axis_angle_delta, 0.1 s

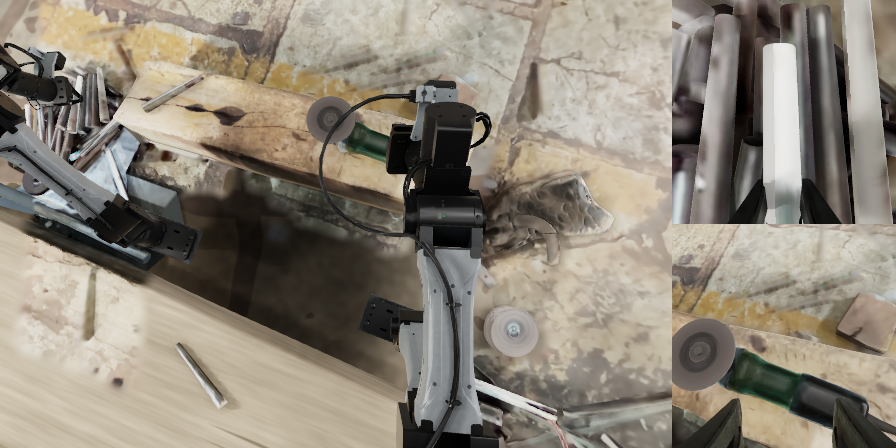R 324 -178 251, 61 37 -70, 35 -92 -18, 45. L 253 721 -72, 21 4 -98, 36 -93 4, 17. Camera 93 -202 872, 7 14 -99, 34 -93 -10

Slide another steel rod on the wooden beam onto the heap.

right position: -0.6 -4.1 -4.0; rotation: -0.82 0.42 -0.39 8.4; gripper: 4.4
left position: 0.6 0.4 1.3; rotation: 0.09 -0.97 -0.21 3.0; gripper: 0.0
